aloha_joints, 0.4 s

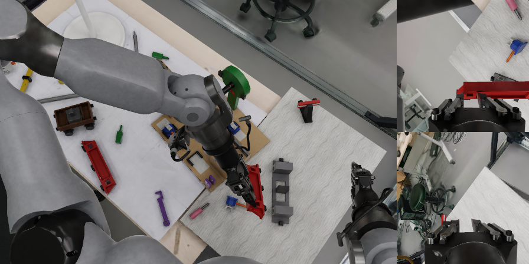R joints -51 68 16 123 113 -16 74, 517 -100 179, 68 33 -66, -43 -56 -71, 22. L joints 128 28 -76 -122 70 -35 -16, 297 41 190, -10 -70 -71, 66 48 -57, 24. Camera 91 35 1016, 29 24 -93, 64 -77 0
[2.227, 0.483, -1.320, -2.137, 1.226, -0.615, -0.282, 0.27, -0.890, 1.185, 0.278, 2.142, 1.967, -0.284, 1.299, 0.25]

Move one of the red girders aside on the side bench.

[2.277, 0.529, -1.223, -2.030, 1.412, -0.437, -0.522, 0.00, -0.890, 1.185, 0.278, 2.142, 1.967, -0.284, 1.299, 0.25]
